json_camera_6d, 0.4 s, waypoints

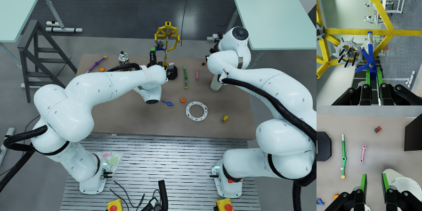R 328 -257 1079, -4 11 99, 100 -5 4, 32. L -28 -323 1056, 0 -90 44, 7 44 90, 13. Camera 1050, 1 -44 -90
{"right": {"position": [0.328, -0.257, 1.079], "rotation": [-0.055, -0.993, 0.106, 0.998, -0.050, 0.043], "gripper": 0.032}, "left": {"position": [-0.028, -0.323, 1.056], "rotation": [0.997, -0.033, -0.067, 0.074, 0.436, 0.897], "gripper": 0.013}}

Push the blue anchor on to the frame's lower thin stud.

{"right": {"position": [0.328, -0.257, 1.079], "rotation": [-0.055, -0.993, 0.106, 0.998, -0.050, 0.044], "gripper": 0.032}, "left": {"position": [-0.028, -0.325, 1.057], "rotation": [0.997, -0.033, -0.071, 0.079, 0.435, 0.897], "gripper": 0.000}}
